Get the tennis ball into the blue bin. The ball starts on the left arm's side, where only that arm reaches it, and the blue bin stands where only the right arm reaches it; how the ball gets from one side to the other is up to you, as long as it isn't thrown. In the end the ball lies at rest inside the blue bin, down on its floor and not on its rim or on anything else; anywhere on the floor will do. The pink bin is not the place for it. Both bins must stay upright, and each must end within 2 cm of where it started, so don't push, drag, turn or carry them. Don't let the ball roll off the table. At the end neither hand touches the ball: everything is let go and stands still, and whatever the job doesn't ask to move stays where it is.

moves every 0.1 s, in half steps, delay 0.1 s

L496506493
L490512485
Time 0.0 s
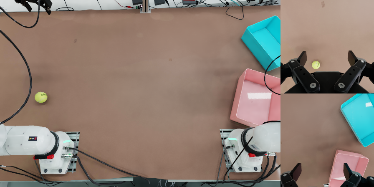C571 R642650396499600492598499481088e640591284 L385655398495600502598506482088e380590277

L476530460498502499500
L462542437
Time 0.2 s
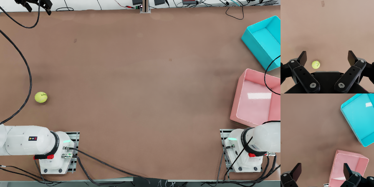C571 R642650396499600492598499481088e640591284 L385656397494600501598506482088e380590277

L442562405498504499500
L429574378499506498500
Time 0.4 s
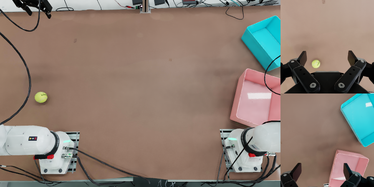C571 R642650396499600492598499481088e640591284 L383660394494600499598505482088e380589275

L422584357499506498500
L420590349499506496500
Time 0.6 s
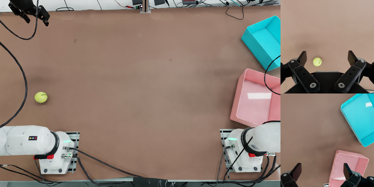C571 R642650396499600492598499481088e640591284 L377666387494600497598505482088e379588270

L425596346499508496500
L428598349499508496500
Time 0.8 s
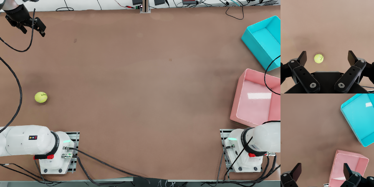C571 R642650396499600492598499481088e640591284 L371673378495600495598504481088e379587262

L431604354501508496500
L431606360501508498500
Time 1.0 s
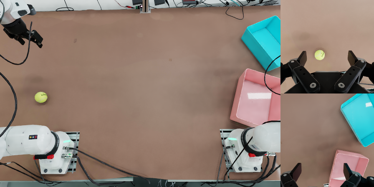C571 R642650396499600492598499481088e640591284 L365681368496600493598503480088e378587255

L430610366501508498500
L429612370500508500500
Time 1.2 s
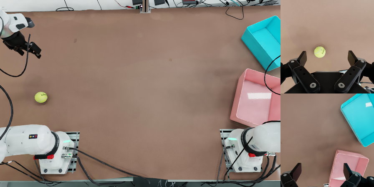C571 R642650396499600492598499481088e640591284 L360690358498600492598501479088e378588250

L429616376499510502500
L432620381499510502500
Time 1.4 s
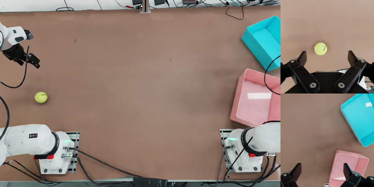C571 R642650396499600492598499481088e640591284 L355699349499600490598499479088e378588246

L441624394501510502500
L446626404501508502500
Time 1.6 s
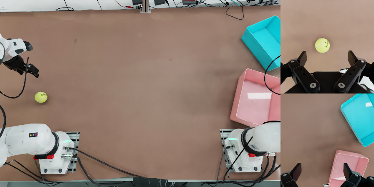C571 R642650396499600492598499481088e640591284 L350709341499599489597499477088e378588244

L459618424501508502500
L465612440501508502500
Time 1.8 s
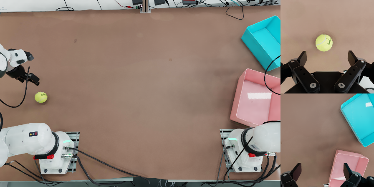C571 R642650396499600492598499481088e640591284 L347719334499599489597499477088e377588245

L473598463499508502500
L477586477499506504500
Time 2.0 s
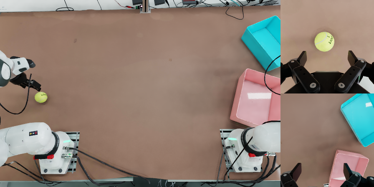C571 R642650396499600492598499481088e640591284 L345727330499600490597499476088e377588247

L480564488497506503500
L483548493499506504500
